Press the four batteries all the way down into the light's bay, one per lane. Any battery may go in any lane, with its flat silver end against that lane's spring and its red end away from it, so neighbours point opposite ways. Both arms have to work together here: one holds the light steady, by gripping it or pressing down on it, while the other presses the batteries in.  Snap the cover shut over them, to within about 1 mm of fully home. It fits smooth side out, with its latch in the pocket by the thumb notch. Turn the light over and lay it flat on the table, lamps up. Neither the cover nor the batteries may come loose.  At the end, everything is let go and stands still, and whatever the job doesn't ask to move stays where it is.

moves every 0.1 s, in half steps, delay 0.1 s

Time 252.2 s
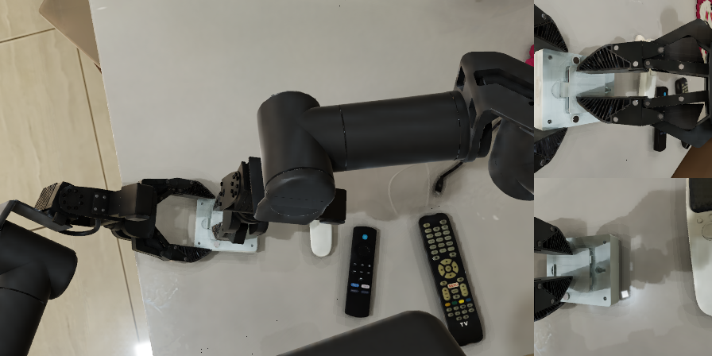C577 R480756288469595502495500400021e570670294 L479764288582557495494500400081e414697212

R494514499498500500492
R500516498
R502516498
R502512498
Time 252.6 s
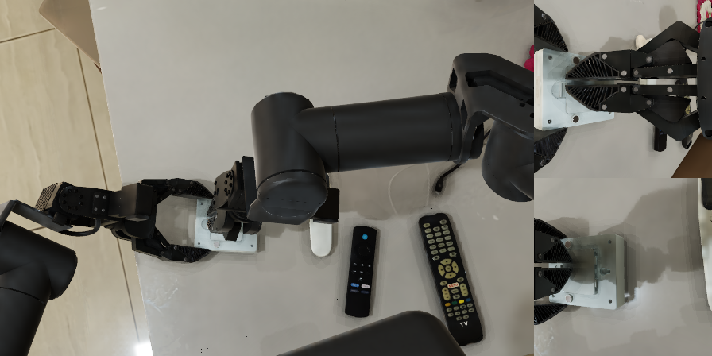C577 R478758288469595501495500400006e568670294 L479764288582557495494500400081e414697212

R504508496
R504496496
R504486496
R502460498
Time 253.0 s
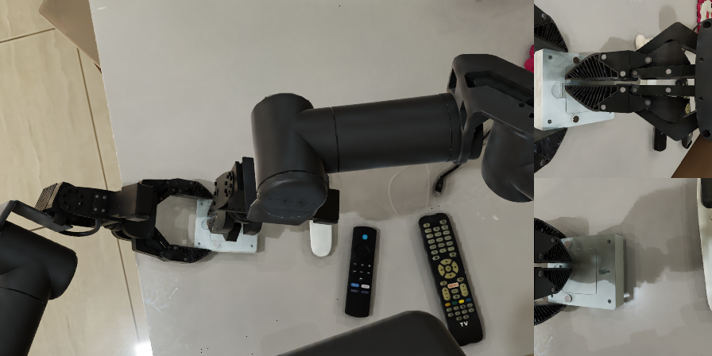C577 R478758288469595501495499400006e568670294 L479764287582557495494500400081e414697212

R498440504e501460516
R495446506e501460516
R499464510
R502486504
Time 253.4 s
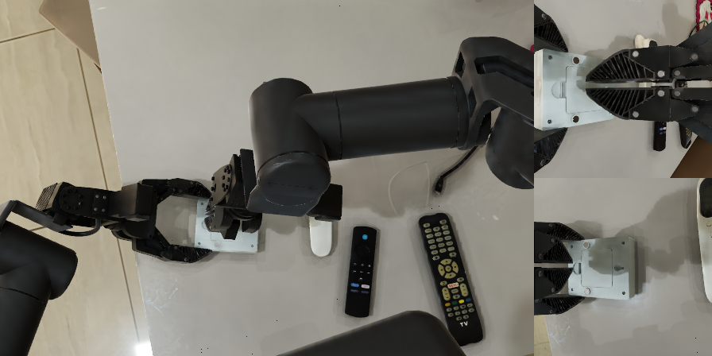C577 R478748288469595501495499400006e568665296 L479764287582557495494500400081e414697212

R500496502
hold
hold
hold
R512494499490502503540
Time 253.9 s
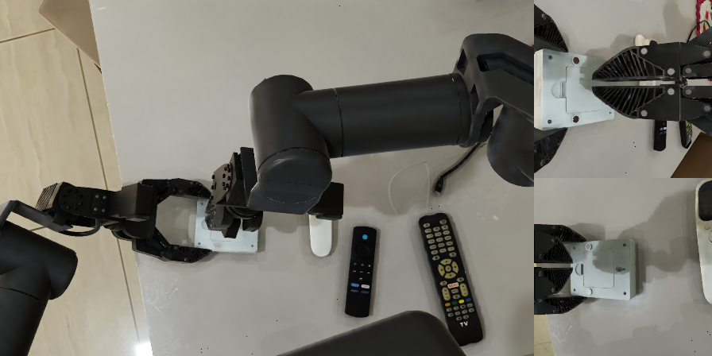C577 R478747288469595501495499400006e569664297 L479764287582557495494500400081e414697212

R524486498480506506540
R552470504459516512540
R572456498439520517540
R585450509429526518540 L500484500
